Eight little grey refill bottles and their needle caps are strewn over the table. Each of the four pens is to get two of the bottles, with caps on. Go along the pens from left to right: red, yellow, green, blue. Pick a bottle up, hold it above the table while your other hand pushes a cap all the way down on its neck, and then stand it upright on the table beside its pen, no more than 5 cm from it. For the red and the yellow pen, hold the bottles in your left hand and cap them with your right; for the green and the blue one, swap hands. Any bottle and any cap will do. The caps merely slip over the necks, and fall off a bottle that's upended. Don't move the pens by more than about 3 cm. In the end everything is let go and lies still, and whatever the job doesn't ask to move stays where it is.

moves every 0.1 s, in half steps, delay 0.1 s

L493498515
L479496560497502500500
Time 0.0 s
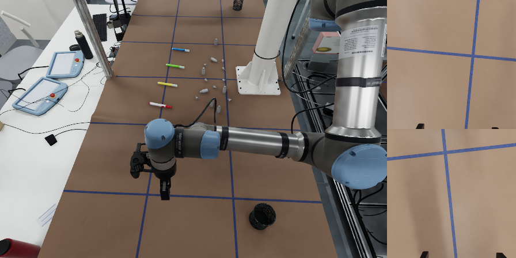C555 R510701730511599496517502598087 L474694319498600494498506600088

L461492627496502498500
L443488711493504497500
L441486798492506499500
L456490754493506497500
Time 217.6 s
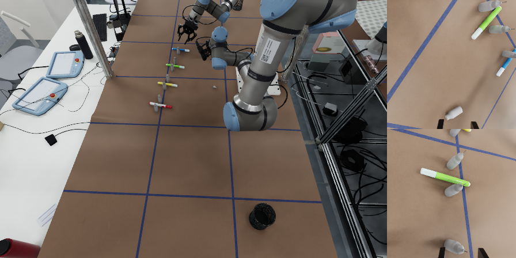C555 R479727592452586482412454515047 L526717540493581558453446570040

R500494497506496501500 L499500496
R500496497
R500496497
R500498497
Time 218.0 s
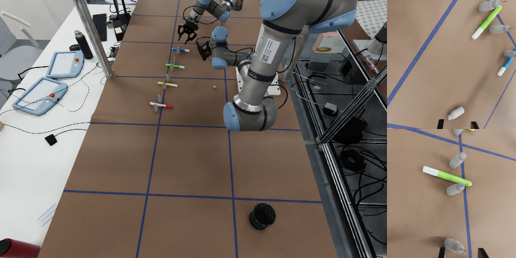C555 R479727592452586484412453512047 L527717539493582557454447571040

R500498497
hold
L500502497498502501500
L501510492494508505500
L503524480485518511500
L507538468477528516500
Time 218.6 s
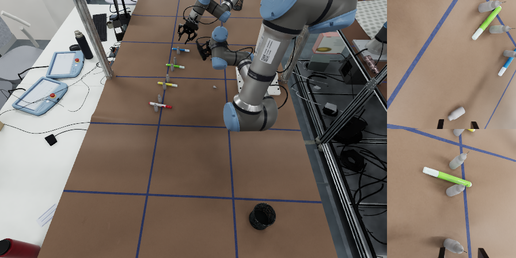C555 R479727592452586484412453512047 L527717539493582556456447572040

L511552453468540521500
L514562438460550524500
L517570424454560525500
L520574412450568523500
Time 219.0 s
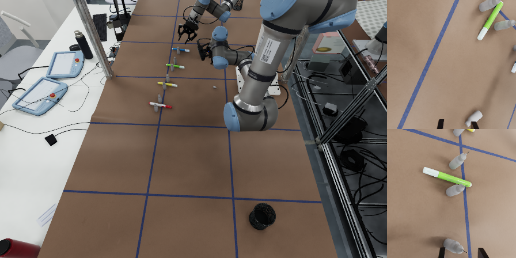C555 R479726592452586484412453512047 L527723534494588547472454584040

L522574400446574521500
L525570394446578517500
L527564390446578514500
L528556391450576509500
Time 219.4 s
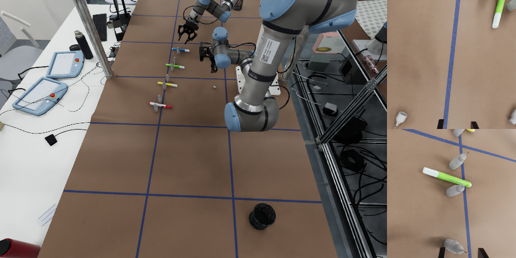C555 R479726592452586484412453512047 L530732522496596528502472596040

L527546397452572505500
L524538406460564502500
L520528422466554500500
L515520442474540499500
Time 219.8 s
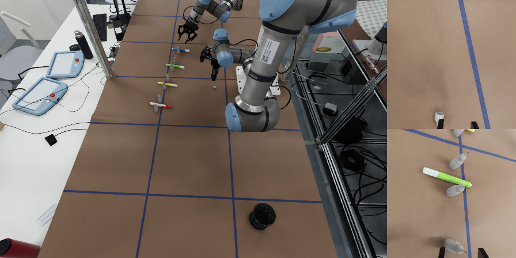C555 R479726592452586484412453512047 L533738510499600509532492594040

L510512463484526499500
L506506478492514499500
L505504489496508498500
L502502496
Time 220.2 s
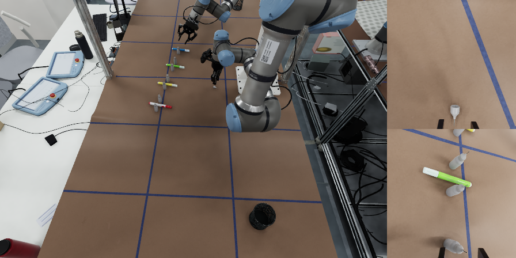C555 R479727592452586484412453512047 L534740504500600501544500590040

hold
hold
hold
R503504498
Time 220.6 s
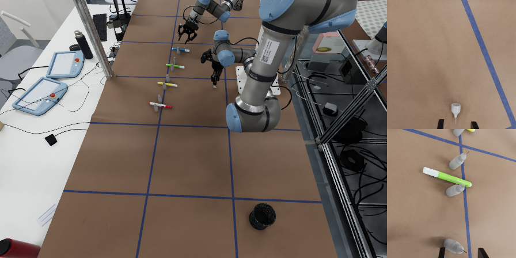C555 R479727592452586484412453512047 L535740504500600500546500589040

R515514487508496497500
R535528473518490494500
R559544455530484493500
R589554439542474490500
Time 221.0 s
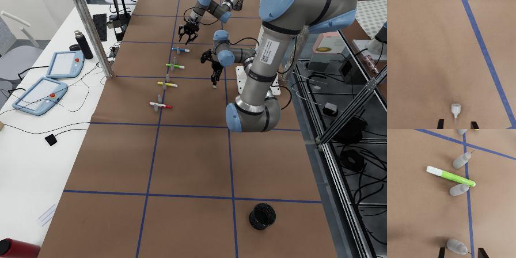C555 R481729591453587486412454509047 L535740504500600500546500589040

R615562427552466487500
R640564421560458484500
R662560420566452482500
R679550423570446481500
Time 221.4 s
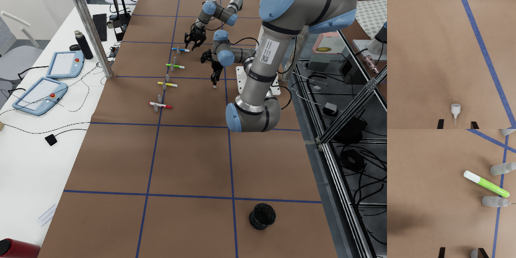C555 R494736583459591499409459489047 L535740504500600500546500589040

R688536429572440480500
R689520438572436480500
R682504448569436483500
R669492457563438482500
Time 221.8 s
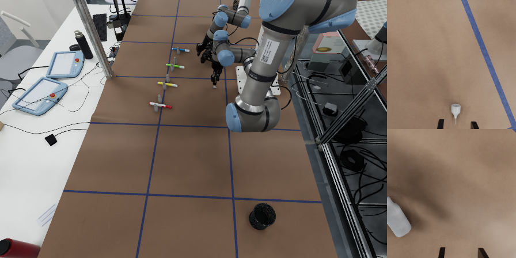C555 R516742575465592518413475457047 L535740504500600500546500589040

R648484465556444485500
R622480474545452487500
R588482481533464491500
R557486486521476495500
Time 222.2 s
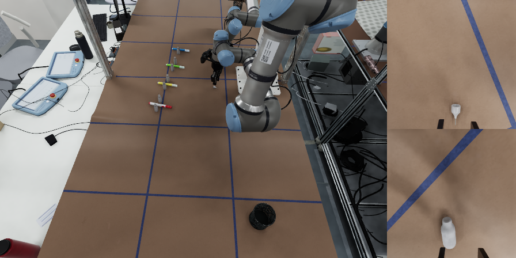C555 R534741570465588531425494434047 L534740504500600500546500589040

R531490492512486496500
R515492494506494498500
R506494495
R502496496
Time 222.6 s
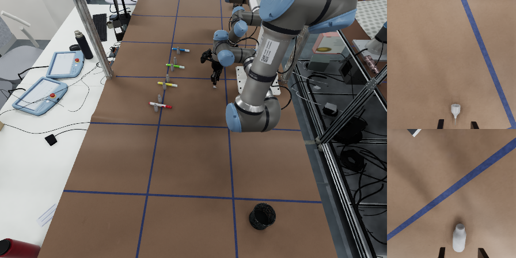C555 R540740570464587535430500428047 L534740504500600500546500589040

R502496496
R500498497
hold
hold
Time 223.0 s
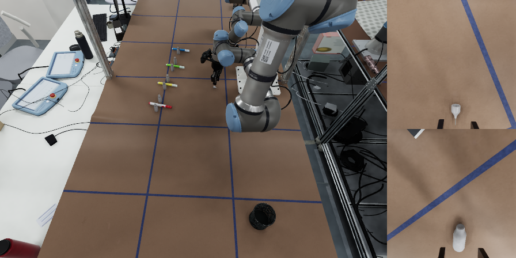C555 R540739569464587535430500428047 L535740504500600500546500589040

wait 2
R497508502 L500508500
R494516505 L500518500
R490522510 L500526500
R488530514 L499532498
R487532517 L499536498
R487534517 L499536498
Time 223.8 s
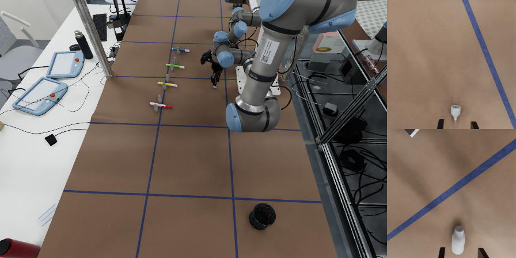C555 R539741569464587535430500428047 L535742504500600500546500589040

R486534518 L499538498
R486534518 L499538498
R487532517 L497536500
R487530517 L497534500
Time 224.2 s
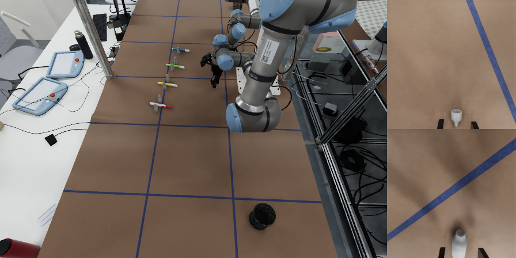C555 R538745571464587535430500428047 L535746504500600500546500589040

R489526515 L497530500
R489524513 L500526500
R493518510 L500520500
R494514509 L500514500
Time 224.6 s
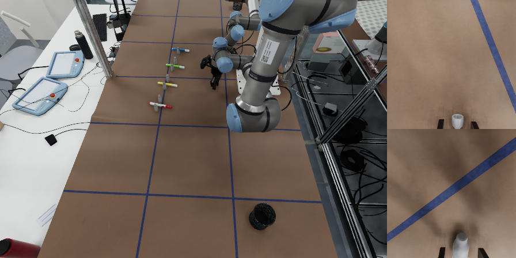C555 R536748572464587535430500428047 L534750504500600500546500589040

R496510508500500500460 L498510501500500500460
R497508507500500500460 L498508501500500500460
R497506507500500500460 L498504501500500500460
R498504504
